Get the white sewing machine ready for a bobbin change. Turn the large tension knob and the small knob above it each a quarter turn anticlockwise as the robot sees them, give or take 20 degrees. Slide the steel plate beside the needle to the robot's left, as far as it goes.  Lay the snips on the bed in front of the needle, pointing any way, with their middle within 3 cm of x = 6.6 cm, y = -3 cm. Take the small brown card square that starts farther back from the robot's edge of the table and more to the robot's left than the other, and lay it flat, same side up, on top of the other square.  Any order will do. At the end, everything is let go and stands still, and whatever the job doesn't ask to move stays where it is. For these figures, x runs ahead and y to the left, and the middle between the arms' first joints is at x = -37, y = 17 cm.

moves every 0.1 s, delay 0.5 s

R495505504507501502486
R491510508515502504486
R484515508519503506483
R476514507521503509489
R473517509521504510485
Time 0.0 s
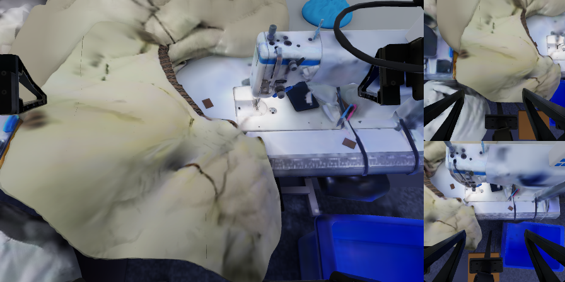C560 R566557310501588548600498502098 L427557304498588547600500504098

R474520510520504511490
R476522511519505512487
R479521512519506512491
R481521514518506511494
R483521515518507511500
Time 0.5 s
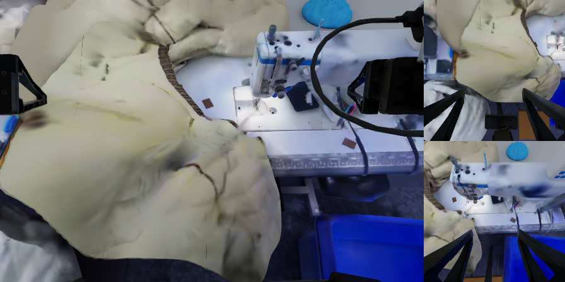C560 R563563315501574568600499500072 L427557304498588547600500504098

R485520517517507511500
R488519515515507510500
R493515511510506508500
R495515509508506507500
R495510510509505507500
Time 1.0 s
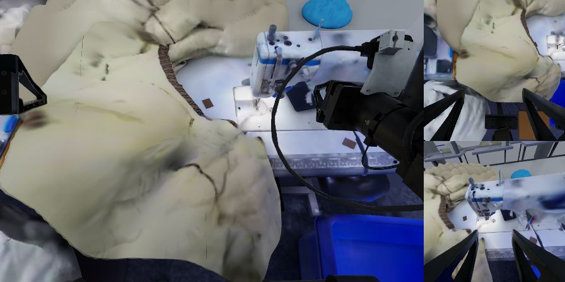C560 R553572323494547588599511501056 L427557304498588547600500504098

R495510509508504506500
R497511507506503505500
R498508505504503504500
R498506505505502504500
R497504505508502505500
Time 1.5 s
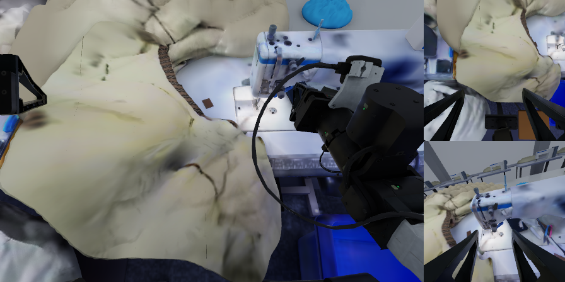C560 R547577329495525597598520500056 L427557304498588547600500504098

R497505506509502506500
R496508505507502506500
R498507503504502504500
R499505500501501503500
hold
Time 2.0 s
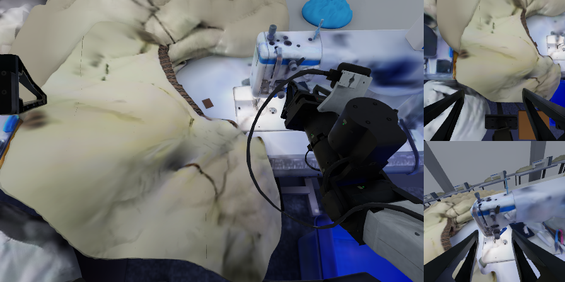C560 R546579332497513599597525500056 L427557304498588547600500504098

hold
hold
R499499504501501509493
R499498508500501516493
R499499512500501521491
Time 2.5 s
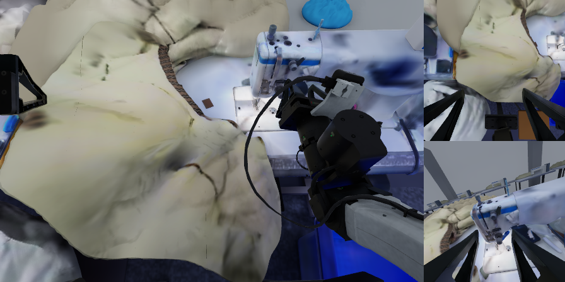C560 R545581334498505600596528501056 L427557304498588547600500504098

R499493515501501524494
R499487518503501525492
R499483519504501526494
R500484519504501524492
R500485518504501522494
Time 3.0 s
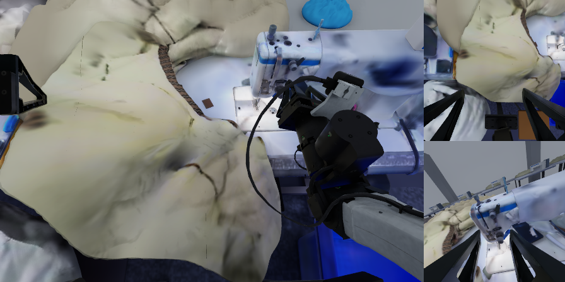C560 R545583335498506600593536499048 L427557304498588547600500504098

R499485516504501518500
R499486512503500513500
R500486512503500508500
R501487513504500505500
R500489514503500503500
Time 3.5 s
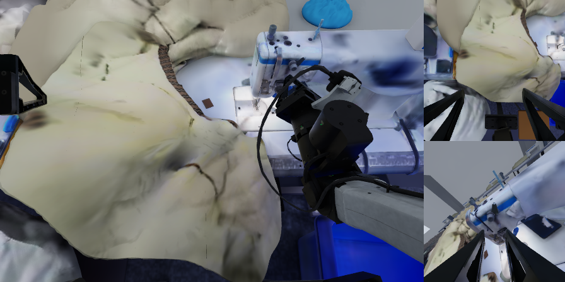C560 R545584340498508600580560497035 L427557304498588547600500504098

R501490514503500502500
R501487512503500502500
R501487509503500501500
R502487507504500501500
R502488507503500501500
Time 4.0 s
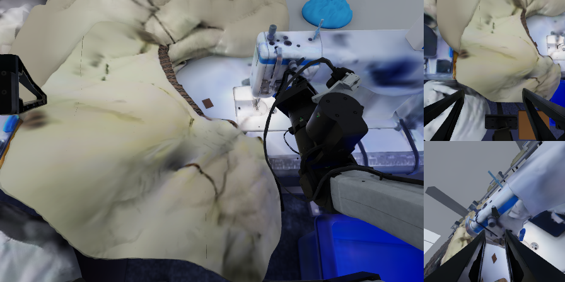C560 R544584343498507600571570496034 L427557304498588547600500504098

R502489506
R502488506
R502491505
R501495503
hold
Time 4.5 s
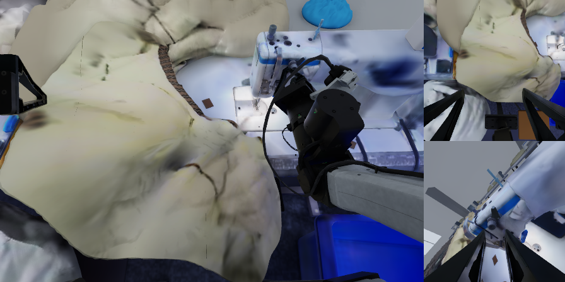C560 R544584345498507600571571496034 L427557304498588547600500504098

hold
hold
R499500500500499500474
R500500500500499500474
R500500500500500500489
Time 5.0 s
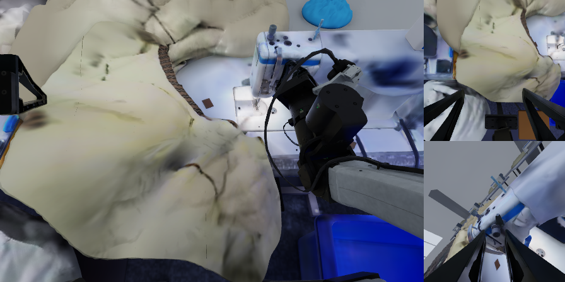C560 R544581346499504600570571498034 L427557304498588547600500504098

R498499500501499500495
R498499500501499500495
R498499500501499500495
R498499500501499477490
R498499500501499454490
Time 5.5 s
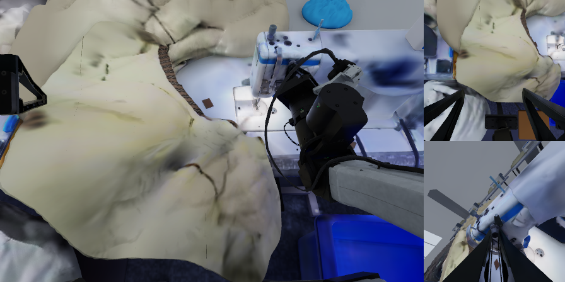C560 R545582346499505600570571497013 L427557304498588547600500504098

R498499500501498434490
R498499500501498424490
R498499500501498420490
R498499500501498418490
R498499500501498417490
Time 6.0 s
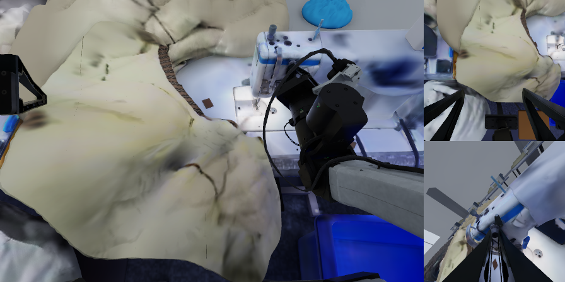C560 R545582346499505600576565497013 L427557304498588547600500504098

R498499500501498416490
R498499500501498439490
R498499500501498462490
R498499500501499481490
R498499500501499490490
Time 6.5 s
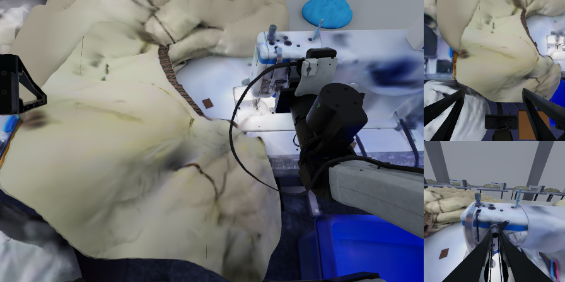C560 R544581346500504600598482501013 L427557304498588547600500504098

R498499500501499494490
R498499500501499496490
R498499500
R498499500
R498499500
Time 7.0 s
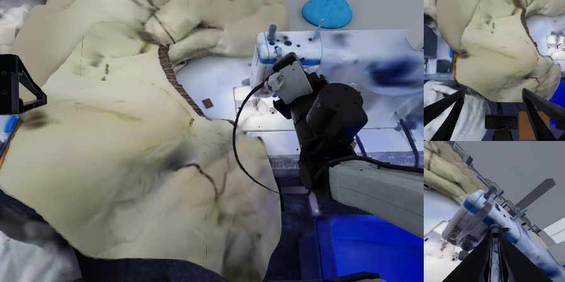C560 R543581346500504600572430503013 L427557304498588547600500504098

R498499500501499499524
R498499500501499499524
R498499500500499499518
hold
hold
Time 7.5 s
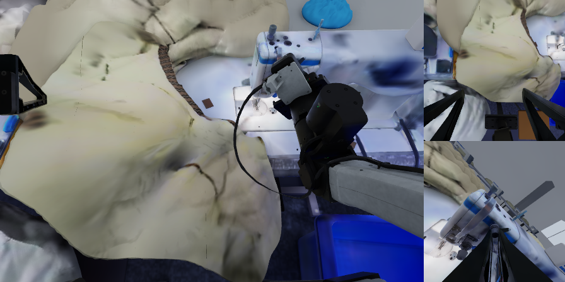C560 R543581346500504600570428503013 L427557304498588547600500504098

hold
hold
R500502489500500507500
R500505479501500515500
R499513477500500522500
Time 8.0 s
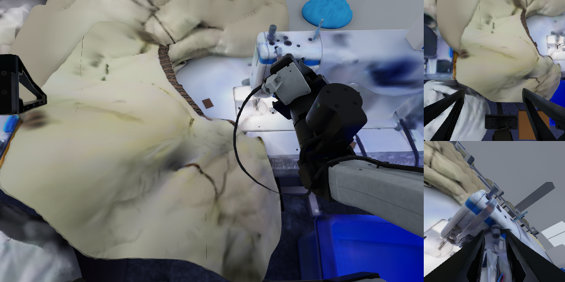C560 R543581346499504600569428503036 L427557304498588547600500504098

R499522480499500525500
R499529487497500527500
R497537492496500528500
R496544494494500528500
R496545494493500528500
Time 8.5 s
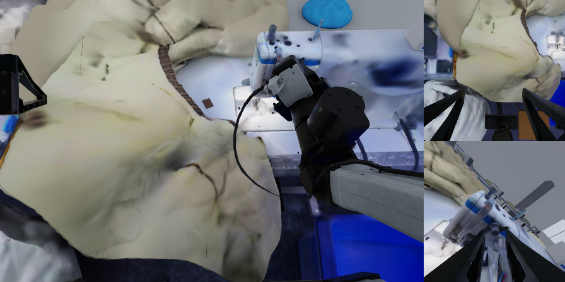C560 R543581344499502600573432502036 L427557304498588547600500504098

R496543493494500528500
R497539493494500527500
R498533493494500520500
R499527496495501517500
R499523499496501514500
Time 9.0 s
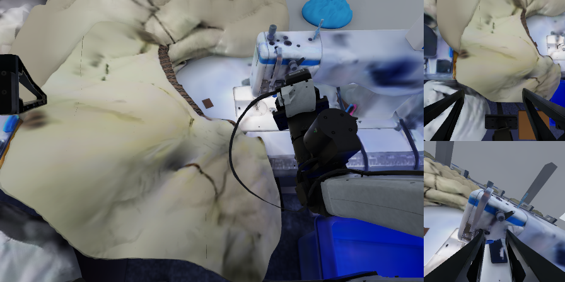C560 R543588342498499600590457501036 L427557304498588547600500504098

R499522501495501512500
R499516501497501509500
R499507503499501507500
R499505505499501505500
R499504506499501503500
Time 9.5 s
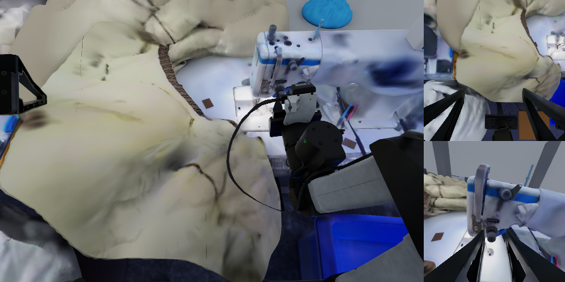C560 R543597342497501600598482503036 L427557304498588547600500504098

R499506507498501503500
R500508504498501502500
R500507501
R500507499
R500505499
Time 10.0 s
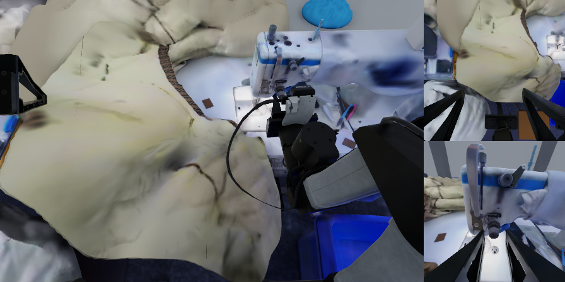C560 R543600344497503600599490503036 L427557304498588547600500504098

R501505499
R501505499
R501504499
R501503499
R501502499
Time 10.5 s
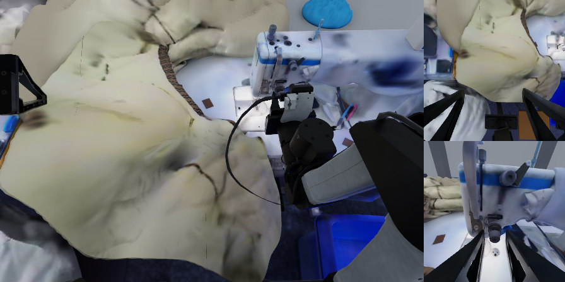C560 R542601346497503600599490503036 L427557304498588547600500504098

hold
hold
hold
hold
hold
hold
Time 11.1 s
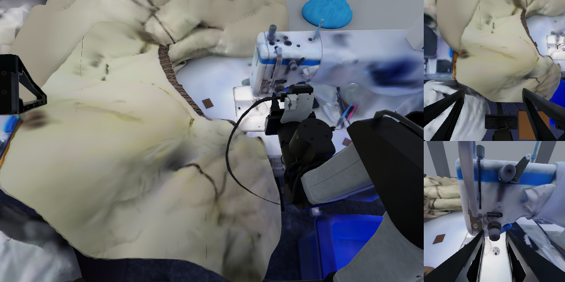C560 R543602346498504600600492502036 L427557304498588547600500504098

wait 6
R500501499499500500473
R500501499499500500473
R500501499499500500487
R500500499499500500494
R500501499499500500494
R501500499500500500494
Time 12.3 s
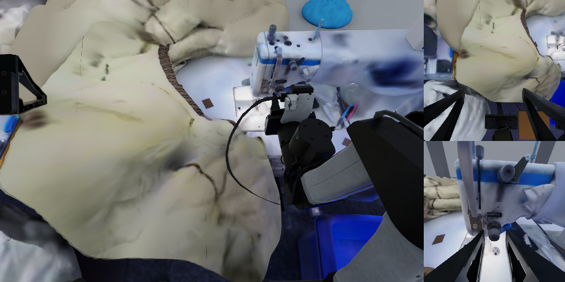C560 R543602346498504600600492502030 L427557304498588547600500504098

R501500499500500477504
R500501499500499454500
R500501499500499435500
R500501499501499425500
R500501499501498420500
R500501499500498418500
R500501499500498417500
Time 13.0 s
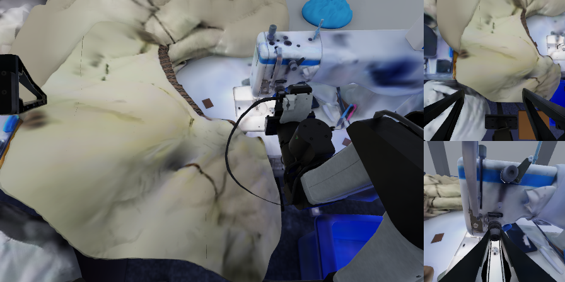C560 R542602346498504600599483502016 L427557304498588547600500504098

R500501499500498416500
R500501499500498439500
R500501499500499462500
R500502499499499480500
R500502499499499490500
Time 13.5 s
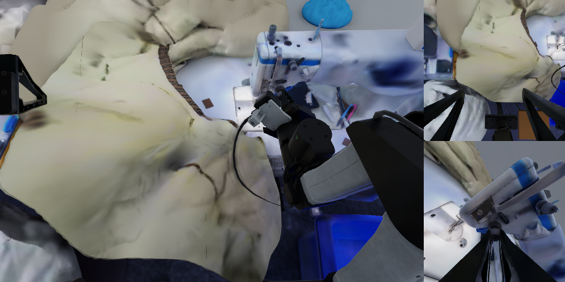C560 R542602346499503600549413503016 L427557304498588547600500504098

R500502499499499494490
R500502499499499496490
R500502499499499498504
R500502499
R500502499
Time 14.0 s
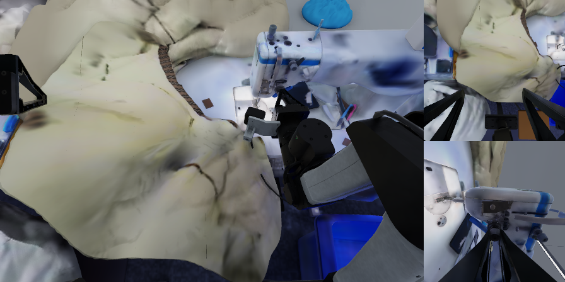C560 R541602346499502600492400502016 L427557304498588547600500504098

R499502499
R498502499
R498502499499499500521
R498501499499499500521
R499498500500499501512
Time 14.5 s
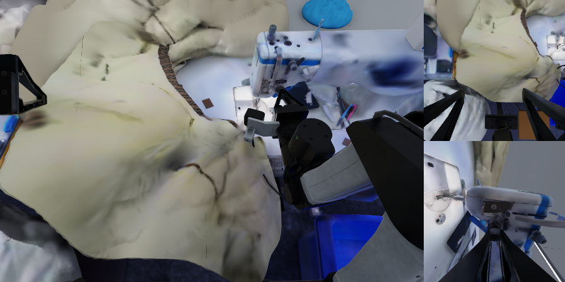C560 R541602346499502600488401502016 L427557304498588547600500504098

R500492502
R501492502503501501500
R501492502503501501500
R503493497503504508500
R506494493502507515500
R511498490501510521500
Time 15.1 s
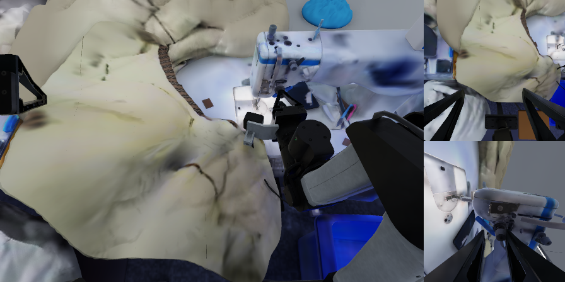C560 R541605345497506600487401505036 L427557304498588547600500504098

R514501490501512524500
R519502492501513526500
R522503493501513527500
R526504495501513527500
R529505496500513527500
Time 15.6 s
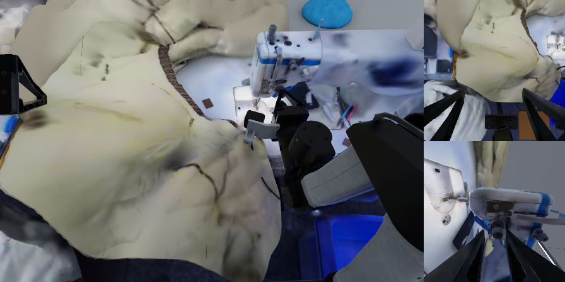C560 R541603344499504600494400504036 L427557304498588547600500504098

R533507498500514527500
R536507498501514527500
R537508499501514527505
R537508500501513527505
R537507502502513527500
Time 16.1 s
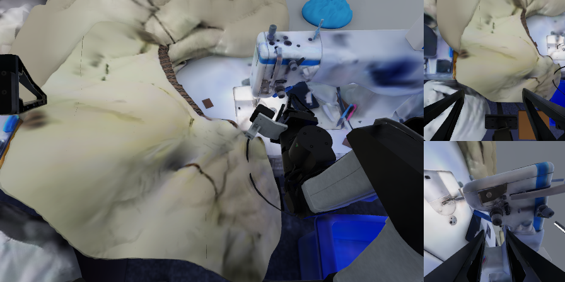C560 R546604342509506599524403503036 L427557304498588547600500504098

R536504504504512527500
R535503507505512527500
R533502509506511527500
R532503510505510527500
R532506509505510527500
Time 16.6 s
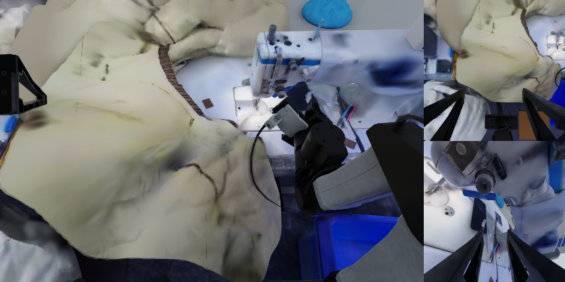C560 R559608341523515596553415501040 L427557304498588547600500504098

R531506509505509527500
R530506509505509527500
R529509509505509526500
R528508509505509526500
R519507508504507519500
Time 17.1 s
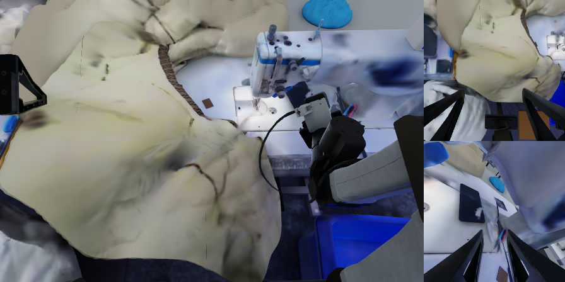C560 R574613342533524591575435489041 L427557304498588547600500504098

R516510507503506518500
R515512507502506518500
R517512506501506517500
R515510506502506516500
R512509506502506515500
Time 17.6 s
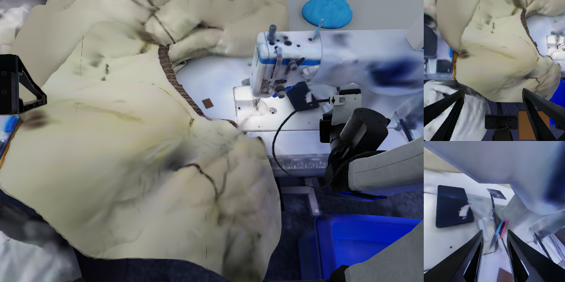C560 R586615344537532587589461476041 L427557304498588547600500504098

R512510505501506515500
R512510505501506514500
R511509505502507516500
R510510505502508519500
R509509505501507516500
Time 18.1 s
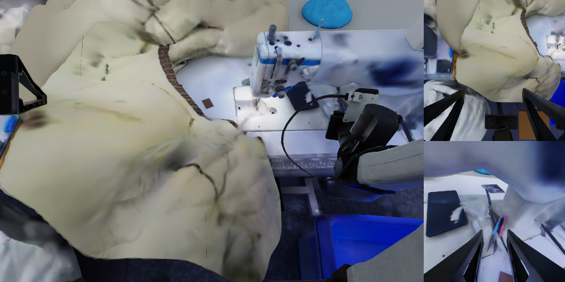C560 R592618345537538585593480469041 L427557304498588547600500504098

R507506505502505511500
R506503505502503506500
R505504504501502503500
R505504504
R505504504
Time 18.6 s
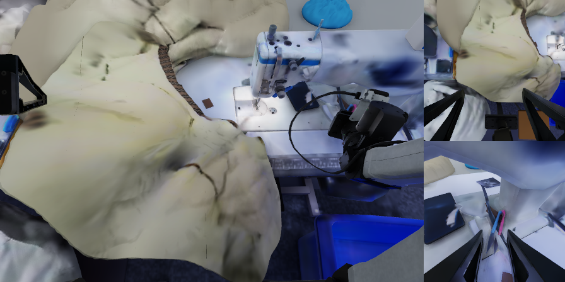C560 R595621345535545582592497462041 L427557304498588547600500504098

R504503503
R503501502
R502500501
hold
hold
